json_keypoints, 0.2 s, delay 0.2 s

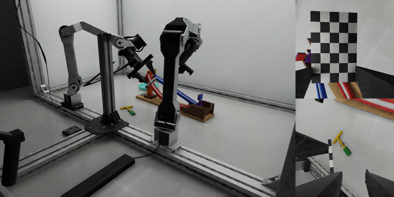R 257 -124 228, -12 56 -82, 30 -76 -57, 30. L 248 -26 193, 16 -70 -70, -44 58 -68, 55. Camera -594 -693 500, 72 59 -36, 63 -78 0
{"right": {"points": [271.6, -191.6, 325.8, 249.8, -104.9, 242.0, 264.6, -142.7, 213.7]}, "left": {"points": [228.9, 58.2, 276.3, 231.1, -3.9, 167.0, 264.0, -47.6, 218.2]}}

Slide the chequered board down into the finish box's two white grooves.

{"right": {"points": [265.7, -177.5, 332.9, 234.4, -86.8, 256.5, 250.7, -122.0, 224.6]}, "left": {"points": [224.3, 70.6, 280.1, 239.2, -7.8, 189.0, 252.1, -26.6, 213.4]}}
